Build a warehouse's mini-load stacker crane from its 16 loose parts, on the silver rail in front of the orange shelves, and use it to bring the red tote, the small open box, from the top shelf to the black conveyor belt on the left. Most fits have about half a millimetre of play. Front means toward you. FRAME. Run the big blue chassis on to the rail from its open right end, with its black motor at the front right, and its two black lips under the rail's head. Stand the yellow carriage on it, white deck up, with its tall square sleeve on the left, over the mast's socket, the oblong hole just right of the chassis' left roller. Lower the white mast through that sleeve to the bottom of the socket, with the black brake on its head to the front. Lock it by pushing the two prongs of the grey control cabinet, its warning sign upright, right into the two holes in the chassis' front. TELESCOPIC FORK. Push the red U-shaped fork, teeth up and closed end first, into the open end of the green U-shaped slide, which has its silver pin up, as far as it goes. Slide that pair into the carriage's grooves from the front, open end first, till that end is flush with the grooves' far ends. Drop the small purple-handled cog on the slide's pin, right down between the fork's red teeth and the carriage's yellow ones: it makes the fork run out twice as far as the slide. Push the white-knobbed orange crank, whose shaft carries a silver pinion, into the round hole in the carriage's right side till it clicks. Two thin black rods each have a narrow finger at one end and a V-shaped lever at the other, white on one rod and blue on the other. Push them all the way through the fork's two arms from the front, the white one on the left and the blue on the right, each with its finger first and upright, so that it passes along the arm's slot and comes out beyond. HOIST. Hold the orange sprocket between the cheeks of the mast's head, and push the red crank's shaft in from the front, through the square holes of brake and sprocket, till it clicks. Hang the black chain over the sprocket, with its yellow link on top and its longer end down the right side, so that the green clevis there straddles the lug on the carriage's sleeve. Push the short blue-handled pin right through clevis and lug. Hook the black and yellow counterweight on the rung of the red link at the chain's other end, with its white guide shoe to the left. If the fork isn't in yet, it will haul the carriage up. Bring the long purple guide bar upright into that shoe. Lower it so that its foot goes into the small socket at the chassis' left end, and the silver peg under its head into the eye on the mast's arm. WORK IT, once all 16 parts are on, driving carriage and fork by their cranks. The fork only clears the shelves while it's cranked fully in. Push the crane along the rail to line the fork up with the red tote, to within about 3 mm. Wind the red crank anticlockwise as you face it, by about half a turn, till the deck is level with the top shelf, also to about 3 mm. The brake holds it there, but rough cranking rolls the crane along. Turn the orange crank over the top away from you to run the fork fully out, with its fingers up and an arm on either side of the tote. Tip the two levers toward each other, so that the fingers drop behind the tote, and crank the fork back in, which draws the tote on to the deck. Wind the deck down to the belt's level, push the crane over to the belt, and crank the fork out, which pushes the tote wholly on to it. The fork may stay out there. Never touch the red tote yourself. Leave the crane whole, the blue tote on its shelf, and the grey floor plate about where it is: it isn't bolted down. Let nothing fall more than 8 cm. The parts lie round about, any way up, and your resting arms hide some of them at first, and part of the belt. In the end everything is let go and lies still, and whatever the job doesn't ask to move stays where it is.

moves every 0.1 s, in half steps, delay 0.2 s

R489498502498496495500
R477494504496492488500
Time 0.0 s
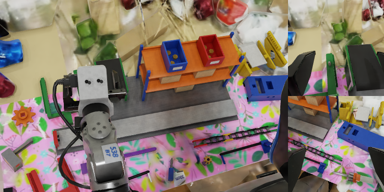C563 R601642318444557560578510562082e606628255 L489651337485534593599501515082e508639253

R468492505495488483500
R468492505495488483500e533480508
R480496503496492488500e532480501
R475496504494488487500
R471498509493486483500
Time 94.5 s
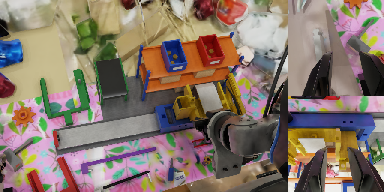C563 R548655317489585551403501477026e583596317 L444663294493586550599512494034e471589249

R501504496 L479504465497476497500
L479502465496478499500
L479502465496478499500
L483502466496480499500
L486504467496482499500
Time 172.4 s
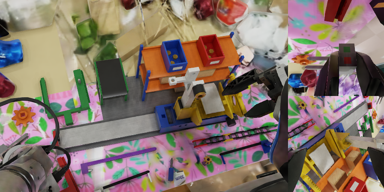C563 R561644319433573487426436520080e616582303 L451669295456586525433486427019e471592257

R500514494512500507500 L528478504498496487490
R500514494514500507500 L532478505499496485490
R500514494514500507500 L532478505499496485490
R499514496515500505500 L532478505499496485490
R498516495517500506500 L536482507497494484490
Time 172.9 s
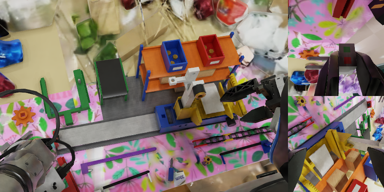C563 R561647318429570494430430515080e617584302 L456664295462590522434490426019e471588254

R498516493517500506500 L538488507498494482490
R499516491516500508500 L540490506498494482490
R499516491516498508500 L538488505500494483490
R500520489517498506500 L538486507500494483490
R500514489511498504500 L527490508500496487490
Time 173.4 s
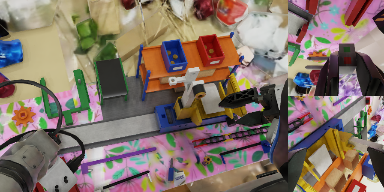C563 R560650317425566504434425508080e618585300 L463662295472594518437496422019e471587253

R498512489511498504500 L529492508500498487490
R498514489511498506500 L531492507500496487490
R498518487514498507500 L538490507500494483490
R498518487514498507500 L540490508500494483490
R498518487516498508500 L540490508500494483490
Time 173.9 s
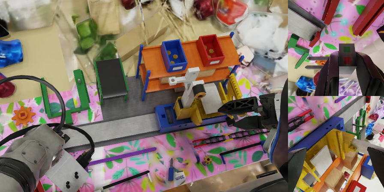C563 R560654316423563510437422501080e619588300 L469661295481597516441501419019e471586253

R498512487511498506500e505518491 L530492506500498487490
R498512487511498506500e506520489 L529494508500496487490
R495508490512498507500 L533494508500496487490
R494510494516498508500 L540492508499496485490
R496514492519498507500 L542492509500494483490
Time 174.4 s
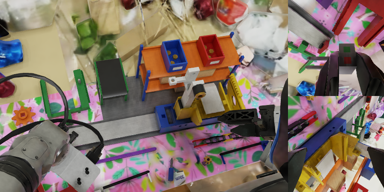C563 R560657314420558516441420495080e620593299 L475660295490599513445506417019e471586253

R499516491517498506500 L542492509500494483490
R502512490513498505500 L533492510500496487490
R502512488511498504500 L533494510500498487490
R501514485512498507500 L535494509501496485490
R500518483512498507500 L540494508500494483490
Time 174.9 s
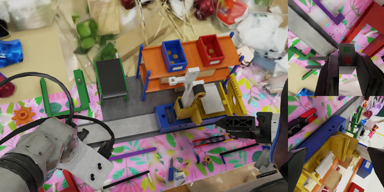C563 R559660314417552523445418486080e619598298 L481659295499599511450509414019e471586254

R501518485514498507500 L542494509500494483490
R501518485515498505500 L544494507500494483490
R501514485511498504500 L534494506500496487490
R502506488506498502500 L534496506500496487490
R502502488 L536496507499496485490
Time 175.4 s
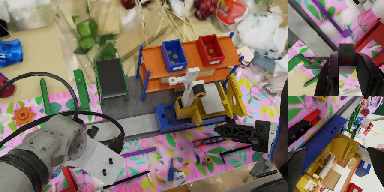C563 R559663313415545529449417478080e619603296 L488659295509599510456513411019e471586255

R501502485 L542496507500496483490
R501504485 L542496507500494483490
R502504484 L545496506498494482490
R502504484 L534496506498496487490
R500502483 L534496506499496485490
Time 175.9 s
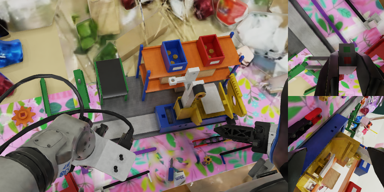C563 R559663313415544530449417477080e619604296 L495659295519598509462516409019e472587256

R499502485 L537496505499496485490
R499502485 L543496505500494483490
R500502483 L544496507500494483490e500514506
R500502483 L543496505498494482490
R499502485 L533492510500496487490
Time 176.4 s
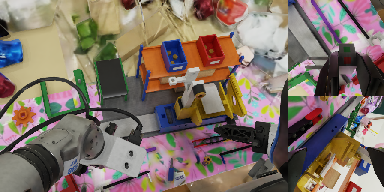C563 R559663313415544530449417477080e619604296 L501660295528596508469517407019e472588258

R500502483 L532490512502496488490
R500502483 L537494509501496485490
R499502485 L542496507499494480490
R501502485 L545496506499494480490
R500502483 L540496506498494482490
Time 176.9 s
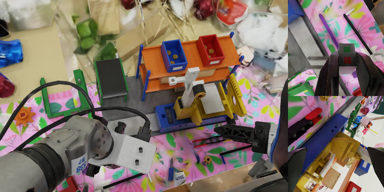C563 R559663313415544530449417477080e619604296 L508660296537593509475519405019e472590259

R500502483 L540494508498492482490
R499502485 L542494509499492480490
R500502483 L542496509499492480490
R500502483 L542496509499492480490
R499502485 L537496509500492483490
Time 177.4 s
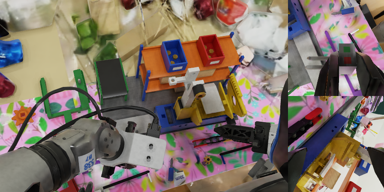C563 R559663313415544530449417477080e619604296 L516660296548588509483519403019e472592262

R499502485 L537496509498492482490
R500502483 L539496510498492482490
R500502483 L541496511499492480490
R499502485 L543496511499492480490
R499502485 L535494509498494482490
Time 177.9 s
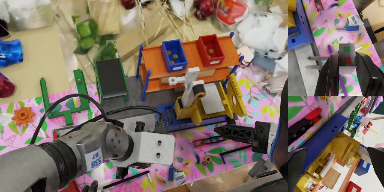C563 R559663313415544530449417477080e619604296 L523661297557582510492517402019e473595264

R500502483 L535494510498492482490
R499502485 L536494511499490480490
R499502485 L543496511497490478490
R502502484 L542494513497490478490
R502502484 L532492512500494483490
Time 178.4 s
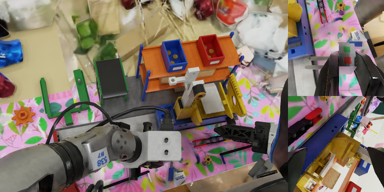C563 R559663313415544530449417477080e619604296 L529662298565575512502514401019e474599266

R499502485 L529494513500494483490
R499502485 L534496512499492480490
R500502483 L538496512497490480490
R502502484 L535494515499490480490
R499502485 L529492513500494483490e506524500
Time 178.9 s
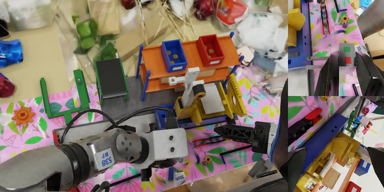C563 R559663313415544530449417477080e619604296 L535664299573567514510510401019e475604268

R499502485 L526494511499494485490
R500502483 L525494513501494485490
R502502484 L525494513501496485490
R500502483 L523496513501494485490
R499502485 L523494513501494485490
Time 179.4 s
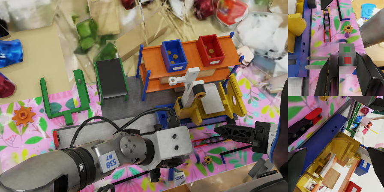C563 R559663313415544530449417477080e619604296 L539666300577561517516506402019e477609268

R500502483 L522494510500496487490
R500502483 L519492511500496487490
R501502485 L517492511502498490490
R499502485 L516492508502498490490
R500502483 L516494508502498490490
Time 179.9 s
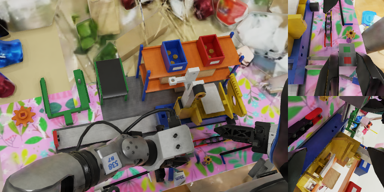C563 R559663313415544530449417477080e619604296 L542667301580557519520504402019e479612268

R500502483 L516496508502498490490
R499502485 L516496508502498490490
R499502485 L516496508502496490490
R499502485 L516494508502496490490
R500502483 L516494508502498490490
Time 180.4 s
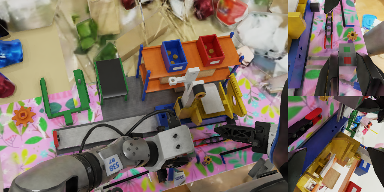C563 R559663313415544530449417477080e619604296 L543669302581555520522502403019e480614268

R500502483 L516494510502498490490
R500502487 L516494508502498490490
R502502490 L512492507501500492490
R502502490 L511488506500500494490
R502502490 L511488506
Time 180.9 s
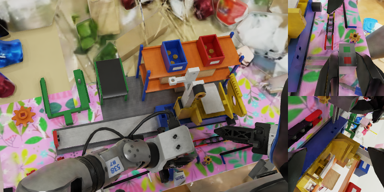C563 R559663313415544529449417477080e619604296 L544671302583552522525501403019e481616268

R502502490 L512486507
R501502492 L511486506
R500500494 L511488506
R499500496 L511488504
L511488506
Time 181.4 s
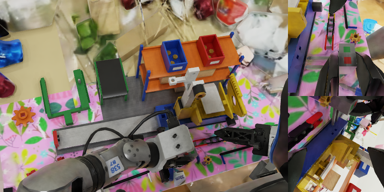C563 R559664312415544528449417477080e619604296 L544671303583552521525500403019e481616268

L509488505
L509488505
L511486506
L511486504
L509486503
L511486504
L511486504504502495490
L511486504504502495490
L511486504504502495490
L511486504504502495490
L511486504502502494490
L509488503
L506492502
L506494502
L506494502
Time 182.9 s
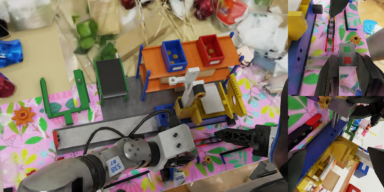C563 R559664311415544528449417477080e619604296 L545670303584551521525500403019e481616268

L505494504
L503494503
L503494503
L503496503
L505496498
L505496491
L510492491503502497490
L511490493
L510494497
L508498503
L504500506
L503500510
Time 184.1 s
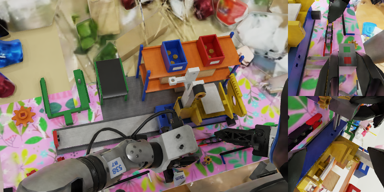C563 R559664311415544528449417477080e619604296 L547668302584549522524501403019e481616268

L501500509
L501500509
L500498511
L500496511
L501496509
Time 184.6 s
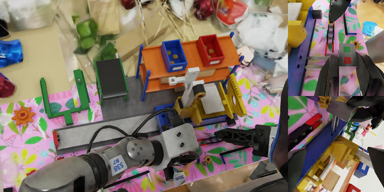C563 R559664311415544528449417477080e619604296 L546669304584550521524501403019e482617269

L502496505
L503494503
L503494503
L503494503
L503494503
L503494503
L503494503
L503494503
L503494503
L504496501
L504496501
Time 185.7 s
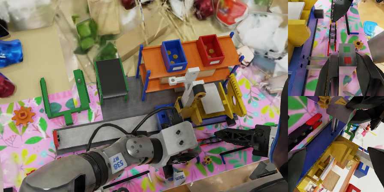C563 R559664311415544528449417477080e619604296 L546669304584550522524501403019e482617270

hold
L503498497
L504498495501502498490
L505498493
L503500491
L502502494
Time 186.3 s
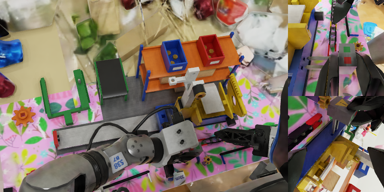C563 R559664311415544528449417477080e619604296 L547668304585549522524502403019e482617270

L499502497
L497504501
L497504503
L497504503
hold
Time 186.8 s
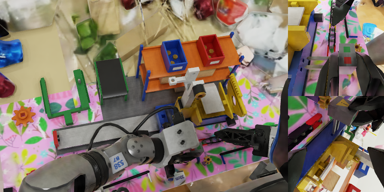C563 R559664311415544528449417477080e619604296 L547668304585549521524501403019e482617270

hold
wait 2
L499502502
L499502502
L499502504
L499500504
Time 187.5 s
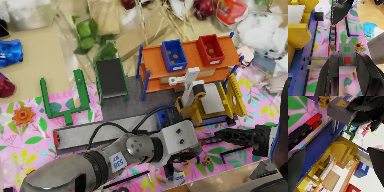C563 R559664311415544528449417477080e619604296 L547668305585549521523502403019e482617270

L500500506
L500500506
L499500508
L497500508
L497500508
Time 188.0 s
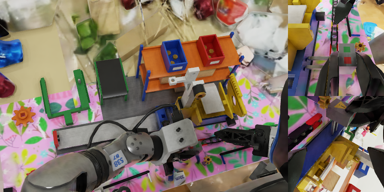C563 R559664311415544528449417477080e619604296 L547669306585549521523502403019e483617270

L498498506
L500498506
L498498512
L496498516
L495498519
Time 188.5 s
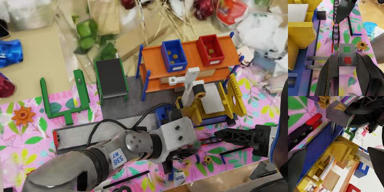C563 R559664311415544528449417477080e619604296 L546669306585549520522501403019e483617271

L500500500500500500490
hold
hold
hold
hold
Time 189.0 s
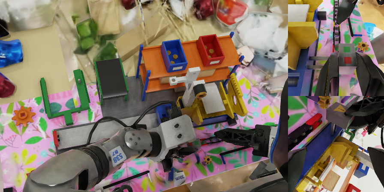C563 R559664311415544528449417477080e619604296 L546669307585548519522501402019e483617271

L500500500
L502502501
L501502504
L500502506
L498502512
L496500516
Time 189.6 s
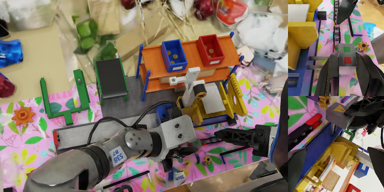C563 R559664311415544528449417477080e619604296 L546669307585548519522501402019e483617271

L500500500
L500500500500500500490
hold
hold
hold
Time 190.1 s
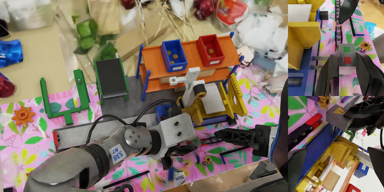C563 R559664311415544528449417477080e619604296 L546669308585549519521501402019e484617272

hold
hold
hold
hold
L501500503502498501490
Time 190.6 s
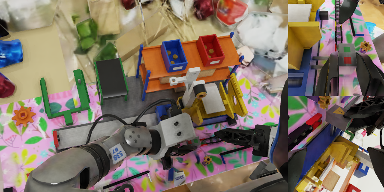C563 R559664311415544528449417477080e619604296 L546669308585548519521501402019e484617272

L502500505
L502500507
L498500510
L496500516
L493500519
L492500521
L492500521
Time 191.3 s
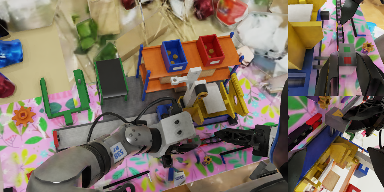C563 R559664311415544528449417477080e619604296 L546669310585548519521502402019e484618272

L492500521
L500500500500500500490
hold
hold
hold
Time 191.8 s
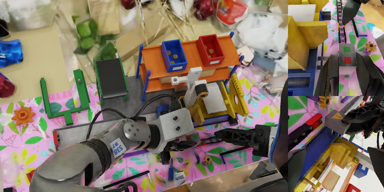C563 R559664311415544528449417477080e619604296 L546669310586548517519501402019e485618273

hold
L499500504
L499500504
L497500508
L497500509
L497500514
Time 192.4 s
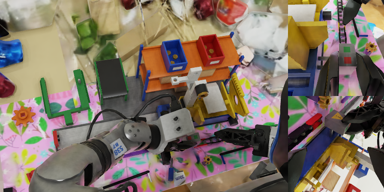C563 R559664311415544528449417477080e619604296 L546669310586548518520501402019e485618273

L500500500
L500500500500500500490
hold
hold
hold
